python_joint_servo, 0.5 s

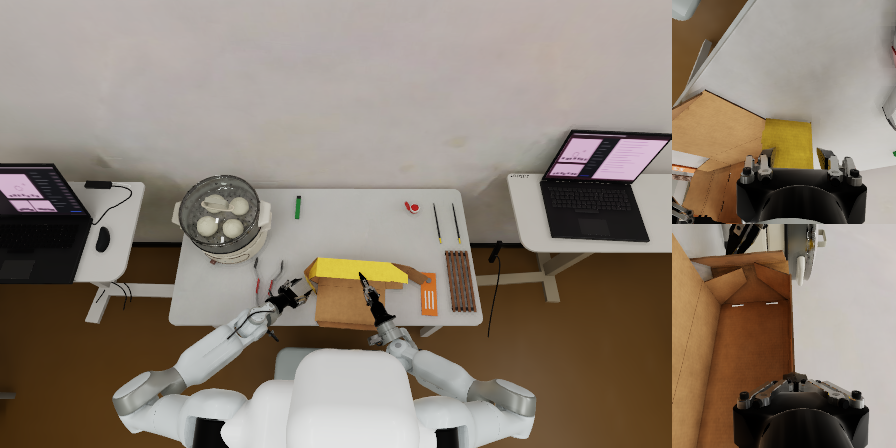R joints -53 39 -38 98 -40 -26 38, 465 -91 148, 90 45 0, 0 0 100, 3. L joints 54 -36 20 -104 143 -14 2, 443 110 59, 61 -52 -60, 67 74 3, 59. Camera 58 -16 1413, 43 1 -90, 3 -100 0
right.servo_j([-0.921, 0.672, -0.666, 1.713, -0.705, -0.450, 0.667])
right.gripper.move(0.003)
left.servo_j([0.936, -0.631, 0.341, -1.815, 2.492, -0.247, 0.029])
left.gripper.move(0.059)

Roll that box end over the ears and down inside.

right.servo_j([-0.918, 0.678, -0.669, 1.713, -0.705, -0.445, 0.658])
right.gripper.move(0.000)
left.servo_j([0.912, -0.593, 0.333, -1.784, 2.493, -0.207, -0.047])
left.gripper.move(0.054)
